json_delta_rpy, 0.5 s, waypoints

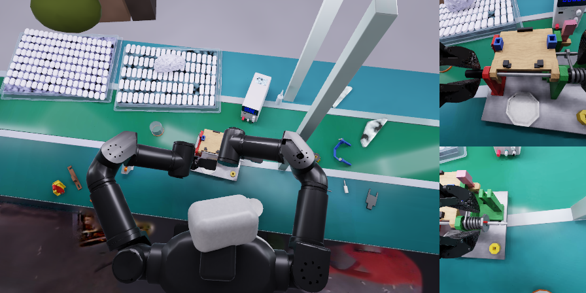R 452 -39 109, 17 -2 -98, -97 18 -17, 35. L 482 154 106, 50 -1 -86, -85 14 -50, 18. Camera 49 -5 1389, 34 2 -94, 5 -100 0

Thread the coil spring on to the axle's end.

{"right": {"position": {"x": -7.8, "y": -0.9, "z": 22.6}, "rotation": {"roll": 0.0, "pitch": 0.4, "yaw": -0.1}}, "left": {"grip": 0.00}}
